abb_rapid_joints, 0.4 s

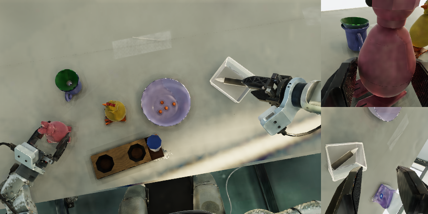R joints -48 -90 30 18 8 -57 53, 299 -215 177, 43 53 -73, 45 57 69, 40. L joints -6 57 -11 35 -62 -27 -58, 290 258 62, 77 -62 -14, -62 -78 2, 54. Camera 146 16 822, 21 -3 -98, -16 -99 0
T_ROB_R: MoveAbsJ [-48.1,-90.3,30.4,17.9,8.0,-57.1,53.4], vmax, fine, tool0;
T_ROB_R: g_MoveTo 40.0;
T_ROB_L: MoveAbsJ [-6.1,56.5,-11.4,34.7,-62.3,-27.4,-58.4], vmax, fine, tool0;
T_ROB_L: g_MoveTo 53.7;

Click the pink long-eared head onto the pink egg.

T_ROB_R: g_MoveTo 40.5;
T_ROB_L: MoveAbsJ [-7.5,54.2,-12.5,40.3,-60.4,-30.0,-61.5], vmax, fine, tool0;
T_ROB_L: g_MoveTo 13.0;
